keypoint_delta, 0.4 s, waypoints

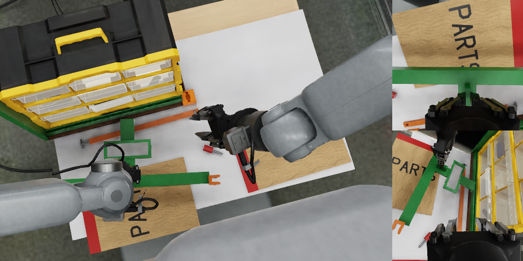R -2 971 221, -53 82 21, -35 -43 83, 39. L -175 1095 133, -1 97 23, -100 0 -5, 10. Camera 1197, 0 98 21, 100 0 0

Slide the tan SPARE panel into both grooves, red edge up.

R537558511541513459537537477 L501498501509500501489500500
